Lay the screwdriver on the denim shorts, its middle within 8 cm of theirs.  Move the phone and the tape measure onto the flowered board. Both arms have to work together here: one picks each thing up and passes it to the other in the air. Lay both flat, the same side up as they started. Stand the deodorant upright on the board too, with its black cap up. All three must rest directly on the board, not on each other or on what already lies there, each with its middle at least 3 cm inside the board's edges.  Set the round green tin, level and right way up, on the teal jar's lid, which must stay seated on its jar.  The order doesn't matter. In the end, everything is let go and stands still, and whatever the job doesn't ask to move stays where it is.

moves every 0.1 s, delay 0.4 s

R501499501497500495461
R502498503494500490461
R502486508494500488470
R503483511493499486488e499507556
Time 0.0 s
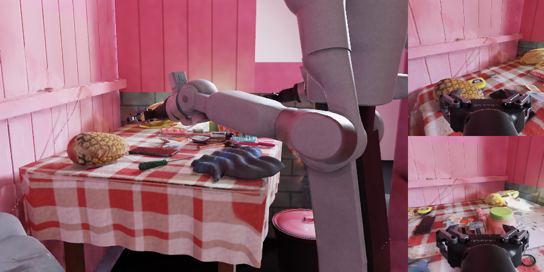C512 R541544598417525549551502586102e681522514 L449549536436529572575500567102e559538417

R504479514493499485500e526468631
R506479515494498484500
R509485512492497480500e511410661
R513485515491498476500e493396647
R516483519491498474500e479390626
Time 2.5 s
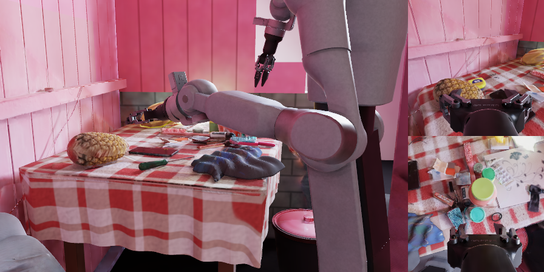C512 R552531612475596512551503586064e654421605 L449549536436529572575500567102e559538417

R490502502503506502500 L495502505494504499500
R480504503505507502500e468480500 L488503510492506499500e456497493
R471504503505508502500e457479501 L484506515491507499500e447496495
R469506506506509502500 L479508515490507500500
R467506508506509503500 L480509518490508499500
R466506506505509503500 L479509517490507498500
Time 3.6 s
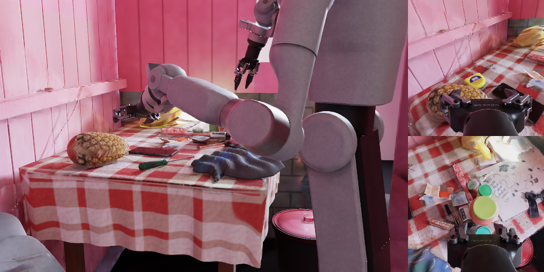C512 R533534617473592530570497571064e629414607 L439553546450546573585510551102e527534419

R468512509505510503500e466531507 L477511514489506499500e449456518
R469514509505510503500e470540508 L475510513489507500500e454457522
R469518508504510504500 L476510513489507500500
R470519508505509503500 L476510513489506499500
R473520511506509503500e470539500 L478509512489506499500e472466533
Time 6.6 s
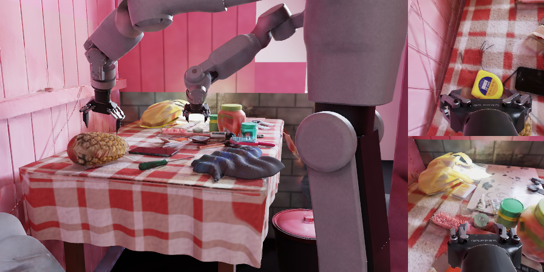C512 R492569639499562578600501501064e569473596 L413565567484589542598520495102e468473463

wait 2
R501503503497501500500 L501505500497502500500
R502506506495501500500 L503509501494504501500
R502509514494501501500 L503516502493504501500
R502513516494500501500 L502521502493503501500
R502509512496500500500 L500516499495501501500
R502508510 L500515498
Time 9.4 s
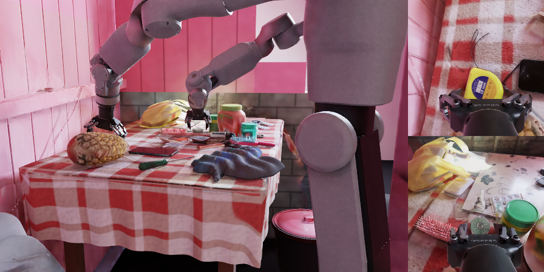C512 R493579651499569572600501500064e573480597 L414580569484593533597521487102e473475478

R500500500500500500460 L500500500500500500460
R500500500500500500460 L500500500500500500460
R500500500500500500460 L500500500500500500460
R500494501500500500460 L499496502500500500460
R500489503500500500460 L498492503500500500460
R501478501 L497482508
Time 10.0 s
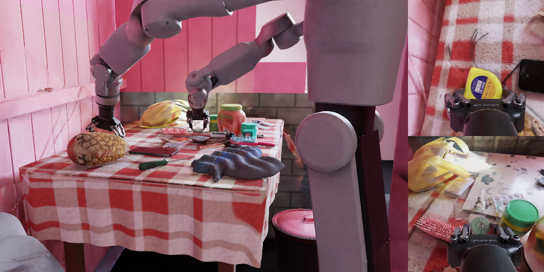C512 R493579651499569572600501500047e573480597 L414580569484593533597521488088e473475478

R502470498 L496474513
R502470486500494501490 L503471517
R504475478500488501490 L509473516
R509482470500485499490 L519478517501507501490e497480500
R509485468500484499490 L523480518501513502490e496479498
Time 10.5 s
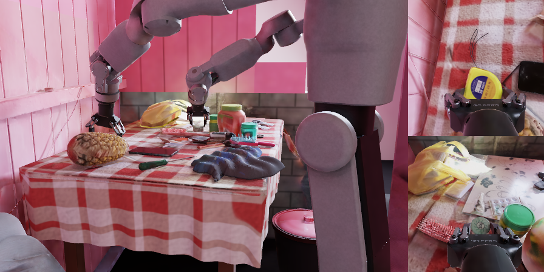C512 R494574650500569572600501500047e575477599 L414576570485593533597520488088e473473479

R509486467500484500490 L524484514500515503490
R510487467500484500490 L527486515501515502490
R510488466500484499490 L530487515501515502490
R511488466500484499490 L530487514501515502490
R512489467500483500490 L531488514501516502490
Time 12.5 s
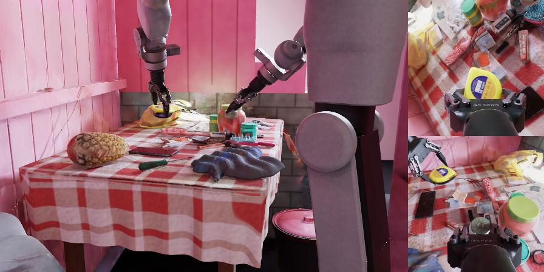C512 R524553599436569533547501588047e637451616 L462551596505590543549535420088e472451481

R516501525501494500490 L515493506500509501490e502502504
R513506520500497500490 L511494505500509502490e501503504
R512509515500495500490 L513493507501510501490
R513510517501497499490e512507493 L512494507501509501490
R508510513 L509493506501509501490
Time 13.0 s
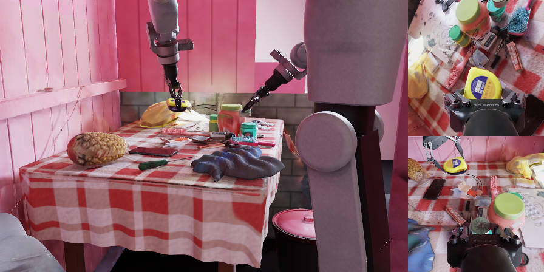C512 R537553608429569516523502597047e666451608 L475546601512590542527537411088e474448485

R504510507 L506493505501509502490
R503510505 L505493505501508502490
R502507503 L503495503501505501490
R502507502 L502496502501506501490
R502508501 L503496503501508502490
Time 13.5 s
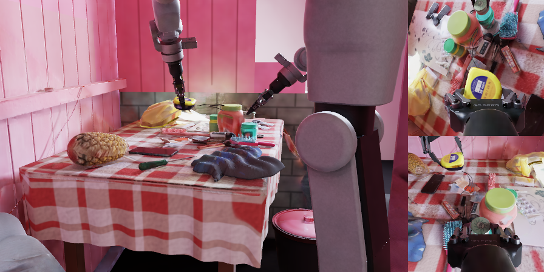C512 R542557613429569512518502598047e671453605 L481544602517590540512538408088e475449487

R502509502 L504495504501509502490
R502509502 L504495503501510502490e501506503
R502507502 L502496502500510502490e501507503
R502505502 L502497503500505500490
R502503503 L500498503
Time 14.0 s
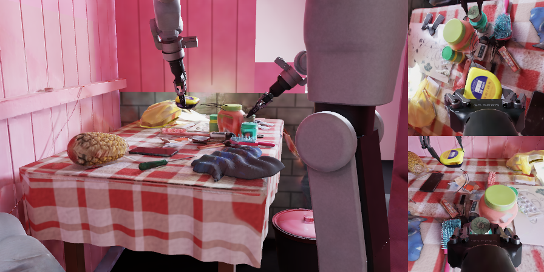C512 R542560614428569512518502598047e669453606 L483543603520590539499540408088e476448489

R501502503 L500498502
R502502502 L501499501
R502502502 L501499501
R502501502
R501501502
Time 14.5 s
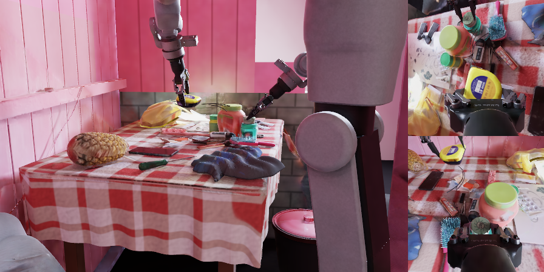C512 R542562614429569512518502598047e668453607 L484542604522591536489539409088e477450490

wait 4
R501501500500500500540
R501500500500500500540
R502495499500500500540
R502488499500500500534
R497477495500499501520
R491468493500499501511
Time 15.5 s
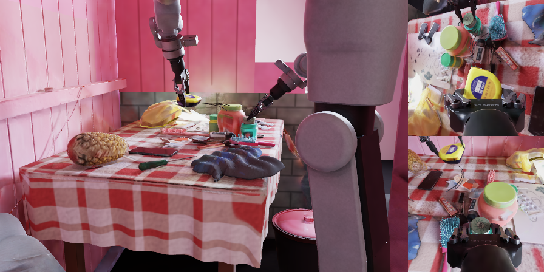C512 R542562614429569512518501598059e668453606 L484542604522590537489540409088e477450490

R479467490502498503500
R471471488504498505500
R468479485504497506500
R466482484504496506500e478499512
R467486484505496505500
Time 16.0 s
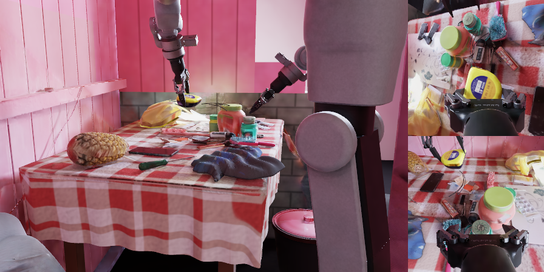C512 R542555614429570513518501598101e671453604 L484542604522590537489540409088e477450490

R465486484505496505500
R466487483504496505500
R466486485504497505500
R466487487505497504500
R465487487505497505500
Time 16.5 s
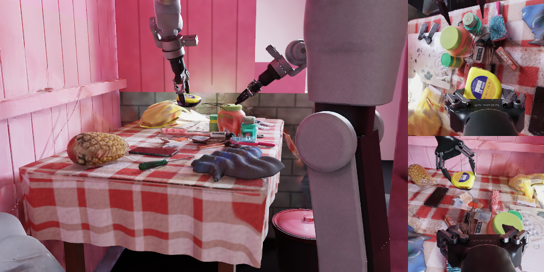C512 R527546609423562515515493599101e662451609 L484542604522590537489540409088e477450490

R464489488505497505500e470508508
R464492489505497505500e470511507
R464495491503498503500
R466498493501498502500
R477498497
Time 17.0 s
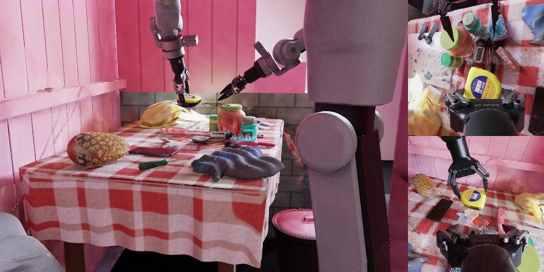C512 R510540603418555517511486598101e646450615 L484542604522590537489540409088e477450490

R482502500
R481504500
R482503499
R486503501
R489503501
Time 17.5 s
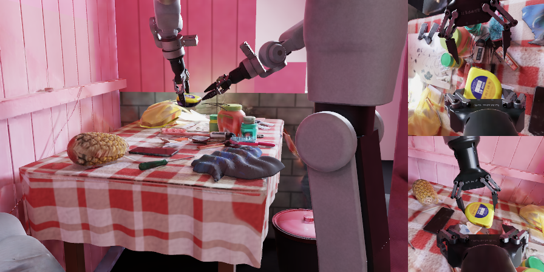C512 R496539600416551517509482598101e632453618 L484542604522590537489540409088e477450490

R490503501
R493501500e497507500
R494501500e498507500
R493501500
R492502500
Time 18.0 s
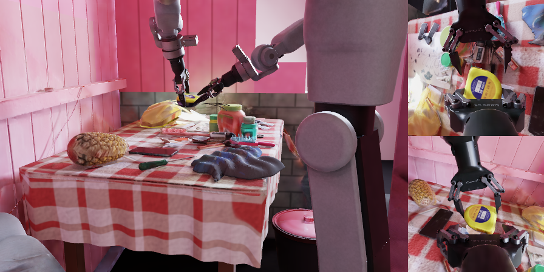C512 R489542601416551517509482598101e625455618 L484542604522590537489540409088e477450490

R493501499
R494501499
R496499499
R497498499
R498497499
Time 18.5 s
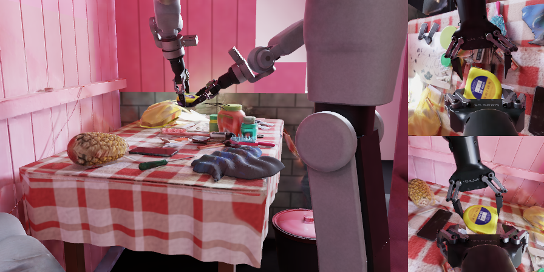C512 R486544602416551517509482598101e623457618 L484542604522590537489540409088e477450490

R498497498
R498497498
R498497498
R499498498
hold
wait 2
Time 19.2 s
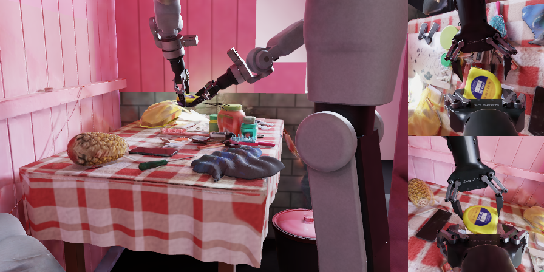C512 R485544602416551517509482598101e622457618 L484542604522590537489540409088e477450490

R500500499500500500460
R499500499500500500460
R499500499500500500460
R498500498500500500460
R498500498500500500460
R499500499500500500460
hold
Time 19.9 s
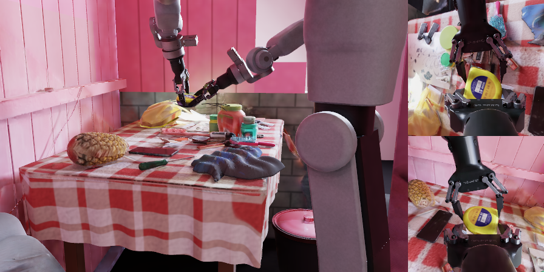C512 R485544602415551516509482598082e622457618 L484542604522591536489539409088e477450490

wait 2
R503499498 L501499501501500500514
R507498498 L501499501501500500514
R514495501 L500495498500500500512
R520493508 L496491495
R518493519500503500490 L491487487
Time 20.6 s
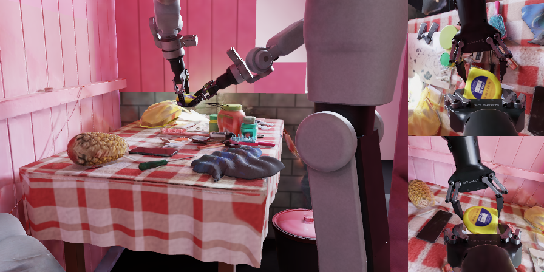C512 R485544602415551517509482598083e622457618 L484542604522591536488540409088e477450490

R514492525499504500490 L488486480500499501500
R510492528499504499490 L488494479501491499500e487501471
R508492531499505499490 L492503483502484497500e487508471
R506492533499505500490e517503499 L497510485502483495500
R506491533499505500490e517504498 L498511486501484495500
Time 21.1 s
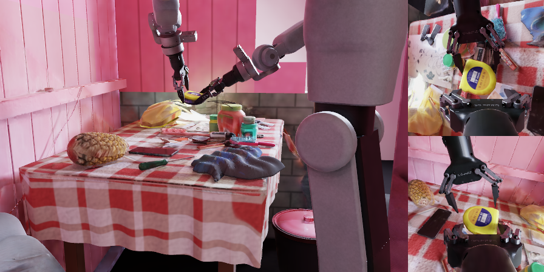C512 R491541604416551517510483598083e629456618 L483538602522590538489541409100e475448487

R506491534499506500490 L497510488502483496500
R506491532499505500490 L496511488502482496500
R506491532499505501490 L498512486501483495500
R507492534499505500490 L497511487502483495500
R507494533499505500490 L496511488502483496500
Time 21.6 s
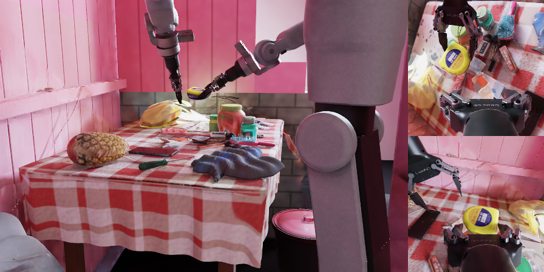C512 R495538617418553521516486598083e636455617 L477538596515587547518544412100e470450474

R506494534499505500490 L497512488502483496500
R506498533499505500490 L498511489502483496500e497519483
R507499534499505500490e507507499 L496512487502483496500
R507501534499505500490e507508499 L497511488502483495500
R508503534499506500490 L497511488502482495500
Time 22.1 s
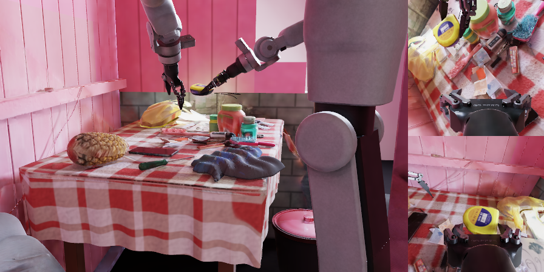C512 R498536630420554525523488597083e640454617 L474543591505584554550545426100e467456464

R508506532499506500490 L496511489502482496500
R508507531499505500490 L497512488502483496500e499486497
R507509531499505500490 L496511488502483496500
R506509531499505500490 L491510487501483498500
R506511530499505500490 L494511487501483497500e500485502
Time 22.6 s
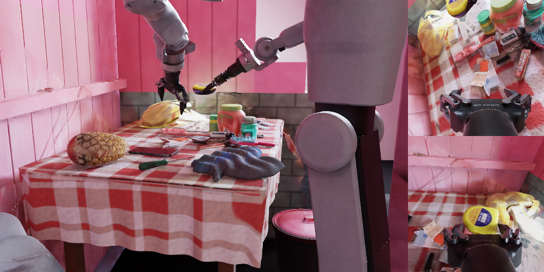C512 R500537644422555530530490595082e642456616 L471547586493582557575542449100e466463457

R507511530499505500490 L494511487501483497500
R507512529499505500490 L495510488502483497500
R507513529499505500490e497511500 L496511488502483496500
R507514528499505500490e497512500 L496512488502483495500
R507515528498505499490 L495510489502483496500e500504501
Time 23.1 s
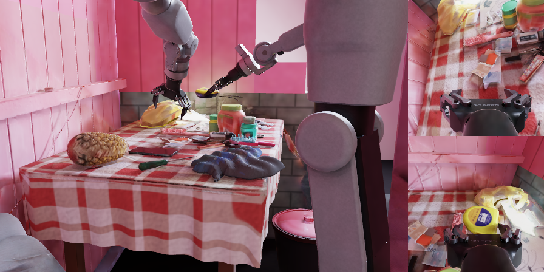C512 R503542657425556534537493593082e640458617 L468552581481580556590537479100e466458457

R506515527498505499490 L495510490502482496500e500499504
R506515527499505500490 L495508491502483497500
R507516527499505500490 L496507492503483496500
R508517526499505500490 L498508492503483495500
R507516527499505500490 L498507493503482496500e501498510
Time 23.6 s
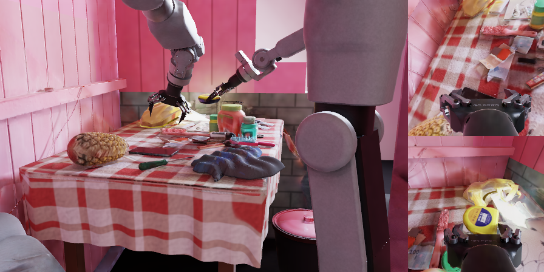C512 R506550669428558538543495590082e637462617 L465557575469580551595529511100e466462457

R507517526499505500490 L498506494502482496500e501496513
R506516527499505500490 L495504494502483497500
R507516526499505499490 L493504495503482497500
R507514525500505499490e492514498 L497506494502482496500
R507512522500504500490e494514498 L498505495502483496500
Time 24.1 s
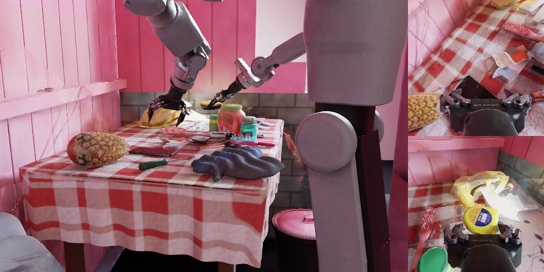C512 R508559679431560541549498587082e632467617 L463560572460581543588520543100e467464459

R505507514499503500490 L497502498502489498500
R505505513499504500490 L497504497502489498500
R503504513499504500490 L497504496502486497500
R504504512 L498503498501489498500
R504504511500503500490 L497502498501489498500
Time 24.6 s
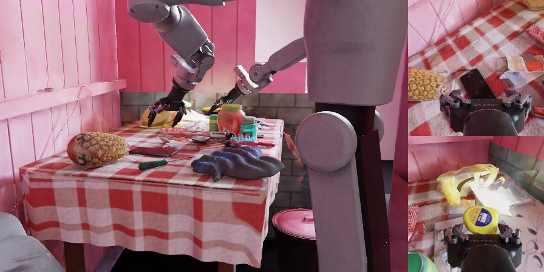C512 R510566688434561544555499584082e627472617 L462562569454583533572513568100e468468464

R504503510499504500490 L497503497502487497500
R504503509499503500490 L497503497502489498500
R504502510500503500490 L497503497502487497500
R504503510499504499490 L498503496502483496500
R503502508499505499490 L497502498502484497500
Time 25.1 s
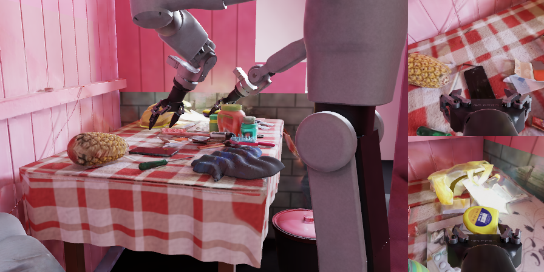C512 R511569692436562546559500581082e625474616 L461563568452584525556508582100e469471467

R503500508500504500490 L498503498502486497500
R503500506 L498503498501492499500e500495506
R504500505 L498501499e499492503
R503498504 L497499499
R503498504 L497500499
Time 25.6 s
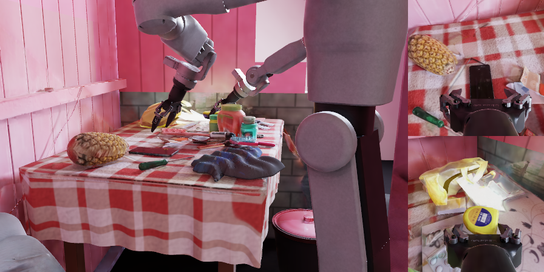C512 R511571695439564548563501578082e622475616 L461564567452586516534502594100e470473470

R502498504 L498501499
R502498504 L498500499
R502498504
R502498503
R501499502
hold
